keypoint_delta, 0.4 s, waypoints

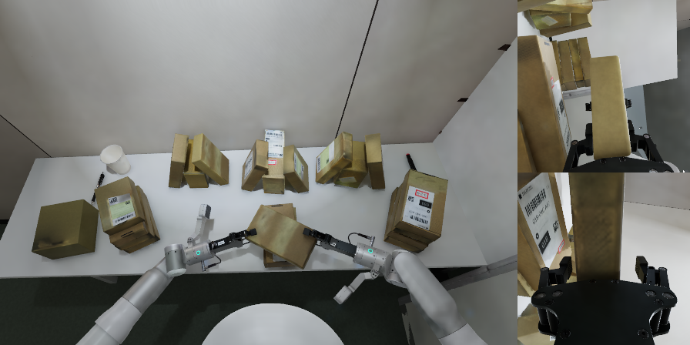R 111 846 270, -91 10 39, -14 -99 -6, 70. L -57 876 285, 95 -16 25, -15 -99 -6, 38. Camera 1030, -4 87 50, 100 4 0

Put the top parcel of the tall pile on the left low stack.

R559494474502506501500497501 L495500497504534505493458503
